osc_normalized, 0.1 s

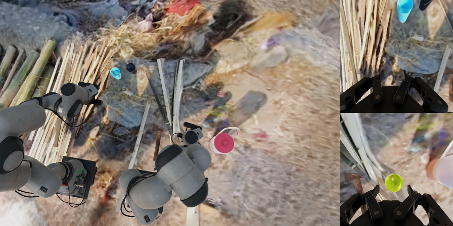R 347 -466 158, 9 -2 -100, -17 -99 1, 89. L 460 202 286, 10 5 -99, 2 -100 -5, 64. Camera 201 -361 1450, 23 4 -97, 17 -98 0

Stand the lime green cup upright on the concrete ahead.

[-0.001, -0.004, -0.046, 0.000, 0.000, 0.000, -1.00, 0.000, 0.000, 0.000, 0.000, 0.000, 0.000, -0.44]
